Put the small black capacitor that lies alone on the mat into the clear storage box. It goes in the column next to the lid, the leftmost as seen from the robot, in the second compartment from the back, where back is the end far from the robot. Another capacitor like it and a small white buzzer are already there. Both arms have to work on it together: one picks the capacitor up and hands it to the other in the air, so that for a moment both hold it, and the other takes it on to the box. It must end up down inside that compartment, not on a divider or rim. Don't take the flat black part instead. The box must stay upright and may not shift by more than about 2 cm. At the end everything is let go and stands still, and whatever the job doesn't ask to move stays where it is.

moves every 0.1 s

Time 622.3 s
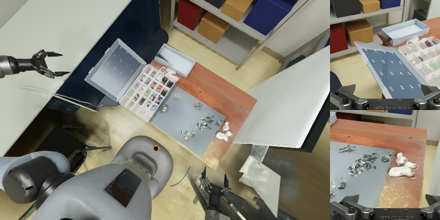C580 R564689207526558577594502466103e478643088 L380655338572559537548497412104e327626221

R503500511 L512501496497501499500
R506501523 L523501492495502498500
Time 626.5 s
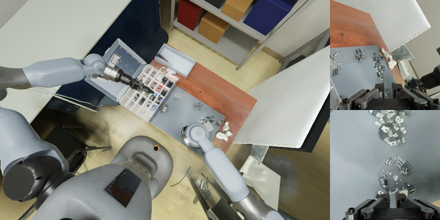C580 R532714251502600503545502411010e579626176 L484675306587536467510421440013e353602288

hold
hold
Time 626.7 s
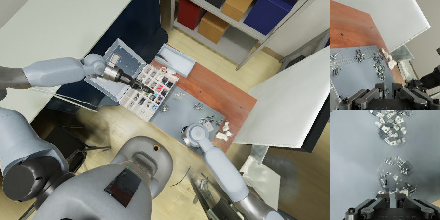C580 R531714251502600503545502411010e579626176 L484675306587536467510421440013e353602288

hold
R501502502
R503503504
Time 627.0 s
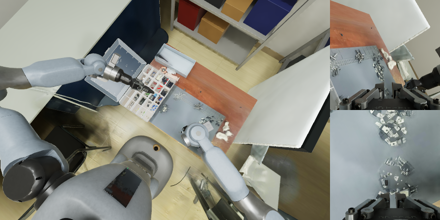C580 R532714251502600503545502411010e579626176 L484675306587536467510421440013e353602288

R504504505
R502503503
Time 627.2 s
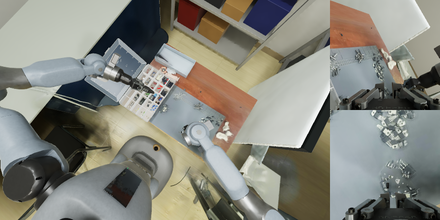C580 R532715252502600503545502411010e579627177 L484674306587536467510421440013e353602288

R501503502
R502504503
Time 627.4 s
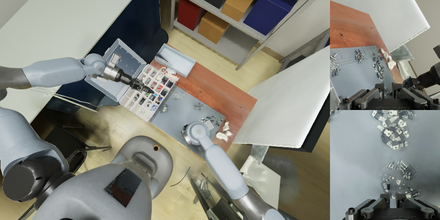C580 R533715253502600503545502411010e579627177 L484674306587536467510421440013e353602288

R503506504e500496505
R502504502e501495505
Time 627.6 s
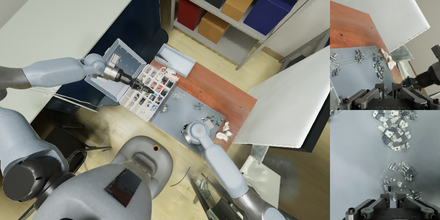C580 R533716254502600503545502411010e579626178 L484674306587536467510421440013e353602288

R502503502
R501504503
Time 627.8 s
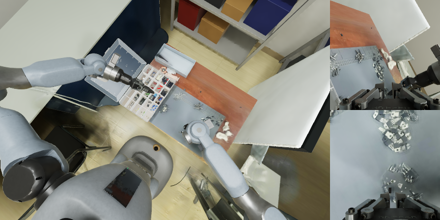C580 R533717254502600503545502411010e579626178 L484674306587536467510421440013e353602288

R502505503
R501504501
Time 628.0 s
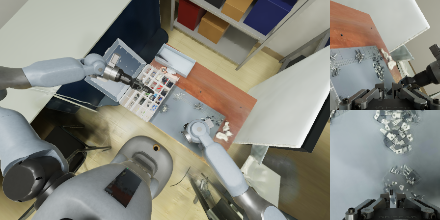C580 R534718255502600503545502411010e579626179 L484674306587536467510421440013e353602288

R501505500
R500506501
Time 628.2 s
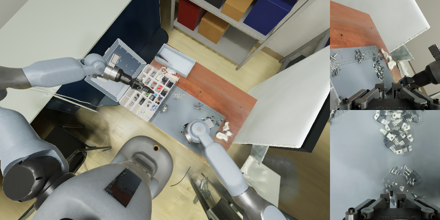C580 R534719255502600503545502411010e579626179 L484674306587536467510421440013e353602288

R501507501
R501504501
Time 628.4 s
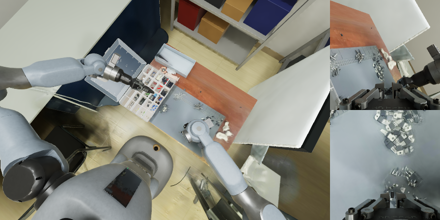C580 R534719255502600503545502411010e578627179 L484674306587536467510421440013e353602288

R500505500
R500506500
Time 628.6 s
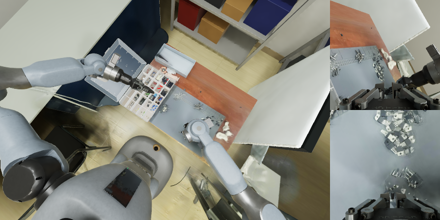C580 R534720256502600503545502411010e578627179 L484674306587536467510421440013e353602288

R500506499
R500504499
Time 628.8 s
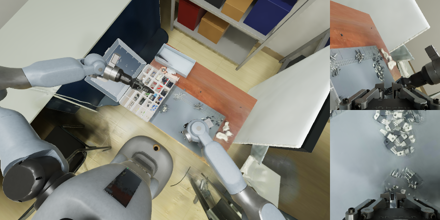C580 R534721256502600503545502411010e578627179 L484674306587536467510421440013e353602288

R499503500
R499503500
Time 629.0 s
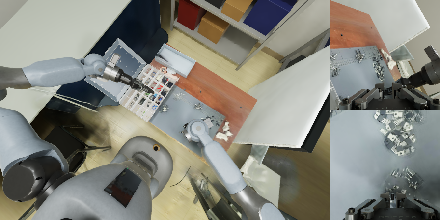C580 R534722256502600503545502411010e578628179 L484674306587536467510421440013e353602288

R500503500
R500503499
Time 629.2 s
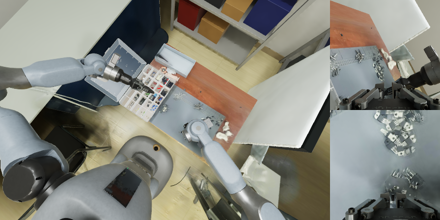C580 R534722256502600503545502411010e578628179 L484674306587536467510421440013e353602288

R500502499
R499502499
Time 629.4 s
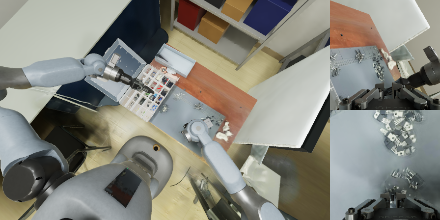C580 R534723256502600503545502411010e578628179 L484674306587536467510421440013e353602288

R500503500
R500503499
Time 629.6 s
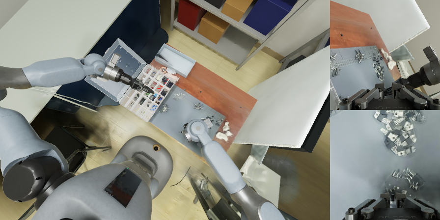C580 R534723256502600503545502411010e578628180 L484674306587536467510421440013e353602288

R500503499
R500500500
hold
R500499500
R500498499
hold
R499499498
R498500497
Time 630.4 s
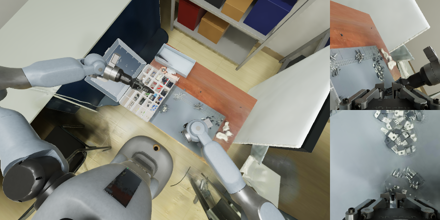C580 R534723256502600503545502411010e578628179 L484674306587536467510421440013e353602288

R499500497500500500495
R500500498500500500495
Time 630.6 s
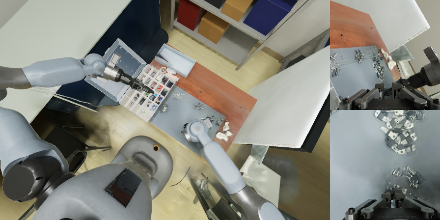C580 R534723255502600503545502411005e578628179 L484674306587536467510421440013e353602288

R501500498500500500495
hold
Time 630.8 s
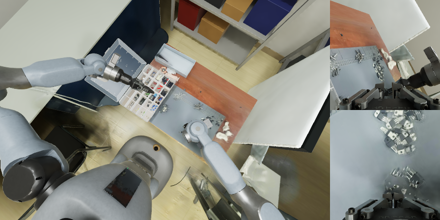C580 R534723255502600503545502411004e578628179 L484674306587536467510421440013e353602288

hold
hold
R500500500500500500506
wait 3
R500491500501499500500 L502501498
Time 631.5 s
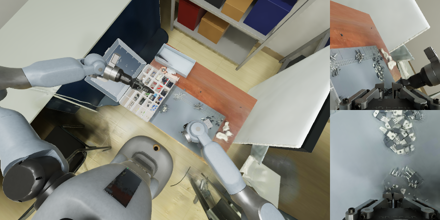C580 R534722255502600503546502411004e578628179 L484674306587536467510421440013e353602288

R499482501502499501500 L504502496
R498473505509495503500 L507504492
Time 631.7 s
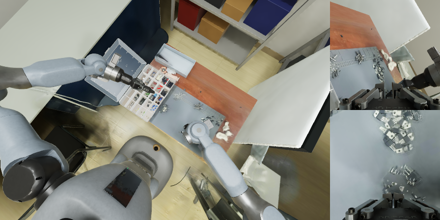C580 R534719255500600506547505412004e579626176 L485675306587536467510421439013e354602288

R498469508515491504500 L509505488
R497468507516490505500 L510505486
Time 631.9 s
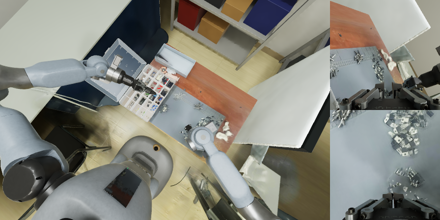C580 R533713256496598517552516416004e581623169 L487675304587536467510421439013e355602289

R494468510516490506500 L510505487
R494469512516490505500e500498462 L510505487
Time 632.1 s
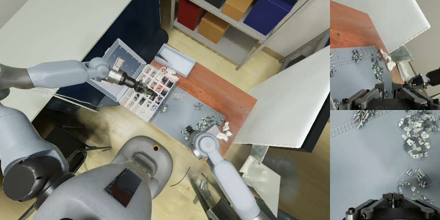C580 R532708258492596525556525421004e582621163 L489676302587536467510421439013e355602290

R494471513516490505500e498501464 L509505487
R491474514516490506500 L510505487
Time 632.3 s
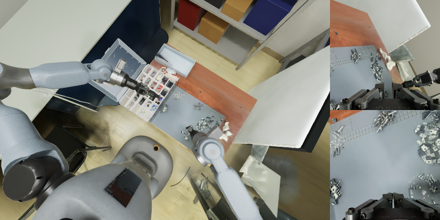C580 R531701262484591538562539432004e581621154 L491677300587536467510421439013e357602291

R493475515516491506500 L510506488
R491477516516491505500 L510506488
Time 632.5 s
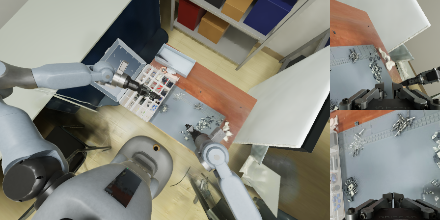C580 R529696265478585547564549441004e581620149 L494678298587536467510421439013e358603292

R491479516516491505500 L510506488
R490482516516490506500 L511505488
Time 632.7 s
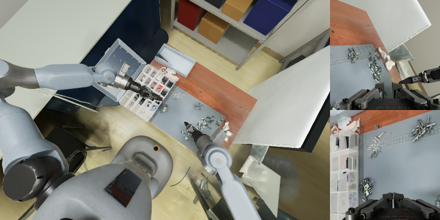C580 R527693268473580553566556449004e581620146 L495679297587536467510421439013e359603292

R492484517516491505500 L511505489e511498507
R492488518515491505500 L511506489e511498508
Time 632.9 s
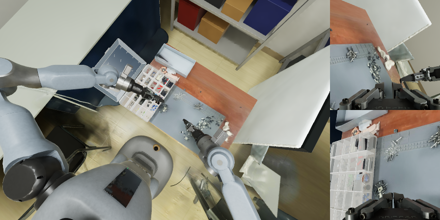C580 R524688272464570561567566465004e580620143 L498680295587536467510421440013e361603294

R490489519515491506500 L511505490
R491493520515491506500 L511504491
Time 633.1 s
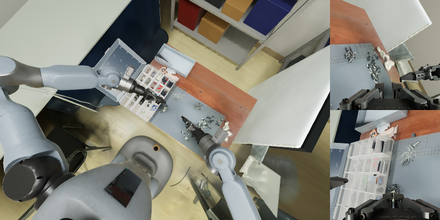C580 R522686276456561566566572477004e580621143 L501681293587536467510421439013e363603295

R490495519515491505500 L510505491
R495499512509495503500 L507504493
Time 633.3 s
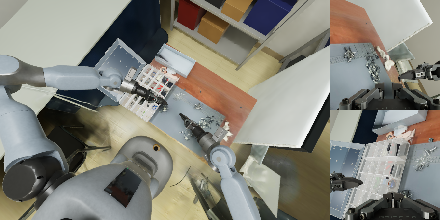C580 R520685279450553569565575488004e579623144 L502682292587536467510421440013e365603296

R496501510507497503500 L506503494
R494500512508495503500 L506503495
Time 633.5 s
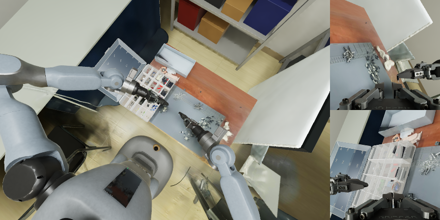C580 R519684281447548570563577495004e579625145 L504682291587536467510421440013e366603297

R494502511508495503500 L506503495
R497502509506497502500 L505503496
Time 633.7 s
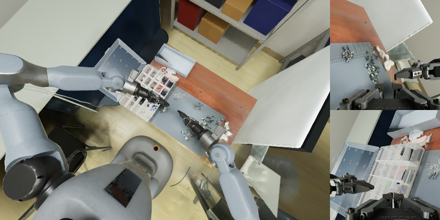C580 R517685283444543571562578501004e579627146 L505683291587536467510421440013e367604298

R497503506505498502500 L504503496
R496502506504497502500 L503502497
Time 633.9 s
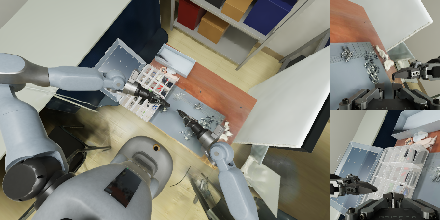C580 R516685284442540571561579505004e579628147 L506683290587536467510421440013e368604298

R497504505504498501500e501500509 L502502498e506496503
R497503506504498501500e502500509 L502501498e506496503
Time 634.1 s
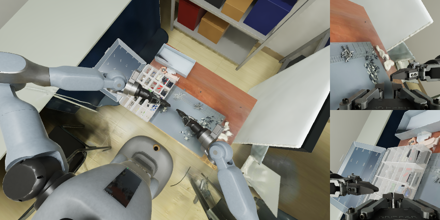C580 R516686285440537571560580508004e579628149 L506683290587536467510421440013e369603299

R497502505504497501500 L502501498
R498501505503498501500 L502500499
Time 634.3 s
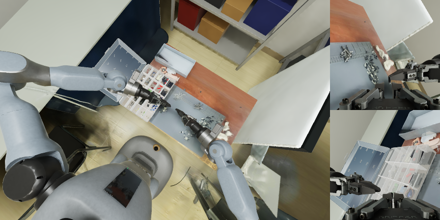C580 R515686286439535571559580512004e579629150 L506683290587536467510421440013e369603299

R500501503
hold
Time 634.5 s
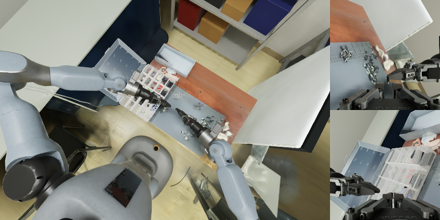C580 R515686286438535571559580512004e579629150 L507683290587536467510421440013e370603299

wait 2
L506504495
L510506491
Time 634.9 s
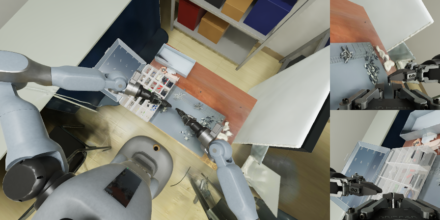C580 R515686286438534571559580512004e579629150 L508684289587536467510421440013e371603300

L508506491
L507504494
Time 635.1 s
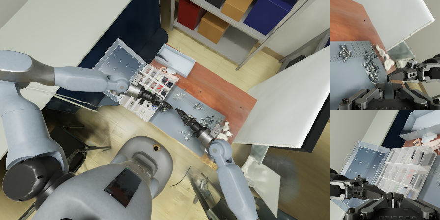C580 R515686286438534571559580512004e579629151 L510685287587536467510421440013e373604301

L507503495
L507503495
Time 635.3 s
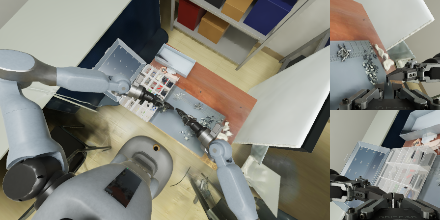C580 R515686286438534571559580512004e579629151 L511686286587536467510421440013e374604301

L505503497
L505503497e509497504
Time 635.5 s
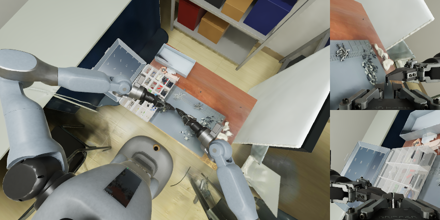C580 R515686286438534571559580512004e579629151 L512686285587536467510421440013e375604302

L504502498e509496504
L504502498
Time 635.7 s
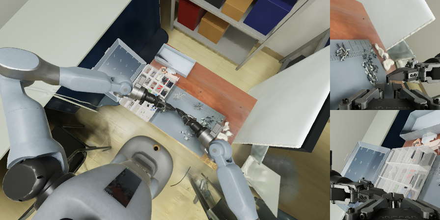C580 R515686286438534571559580512004e579629151 L513687285587536467510421440013e377604303

L505502499
L503502499
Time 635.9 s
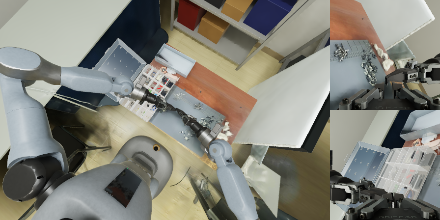C580 R515686286438534571559580512004e579629151 L514687285587536466510421440013e378604303

L501501500500500500495
L500500501500500500495
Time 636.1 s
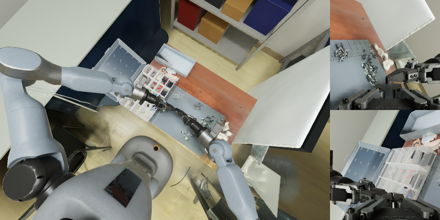C580 R515686286438534571559580512004e579629151 L514687285587536466510421440009e378604303

L500500501500500500495
L500500501500500500495
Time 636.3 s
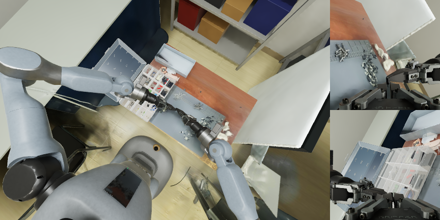C580 R515686286438534571559580512004e579629151 L514687285587536467510421440005e378604303

L500500500500500500495
hold
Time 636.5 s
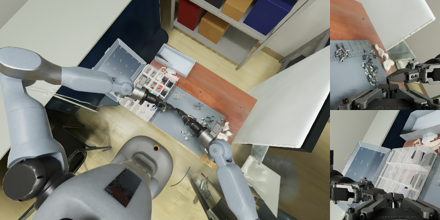C580 R515686286438534571559580513004e579629151 L514687285587536467510421440003e378604303

hold
hold
L500500500500500500506
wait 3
R501500500500500500514
R501500500500500500511
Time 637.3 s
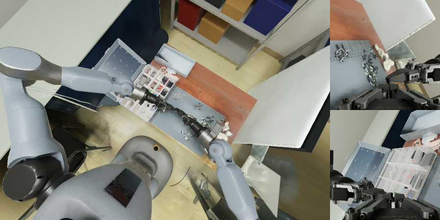C580 R515686286438534571559580512009e579629151 L514687285587536467510421440004e378604303

R500500500500500500508
hold
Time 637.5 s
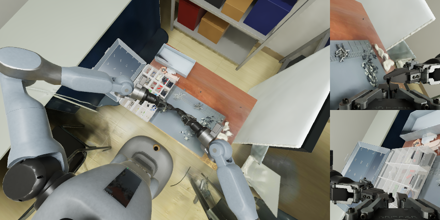C580 R515686286439534571559580512014e579629151 L514687285587536467510421440004e378604303

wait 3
R504498497 L495499502
R507496494 L490498504501501501500
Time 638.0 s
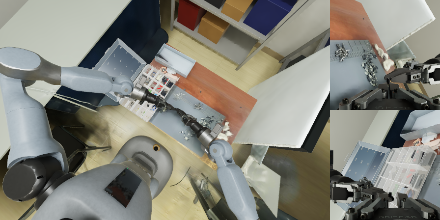C580 R515686286438534571559580512014e579629150 L514687285587536466510421440004e378604303

R513492488 L484497509507505504500
R516489485 L483496511513509506500
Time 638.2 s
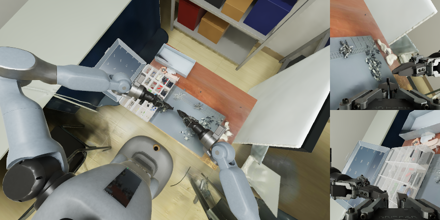C580 R518685282438535571559580512014e579626147 L509687287584542465510425434004e375601302

R519488483500500500522 L483495516515509506500
R518488483501500500522 L481497517515509507500
